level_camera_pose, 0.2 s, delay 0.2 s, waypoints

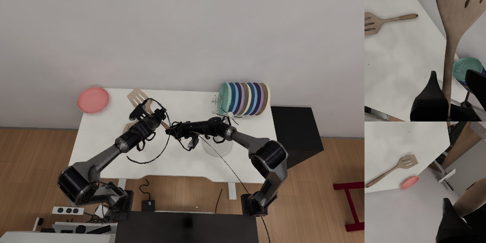R -41 857 392, -88 45 12, -39 -56 -73, 20. L -93 822 439, 17 76 62, 65 -56 51, 47. Camera 1141, 2 89 46, 100 -2 0
R490714348412545512461444427020 L477706360517576562565444551047

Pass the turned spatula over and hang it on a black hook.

R490714349412546513460444427000 L472695352516577562565445552060
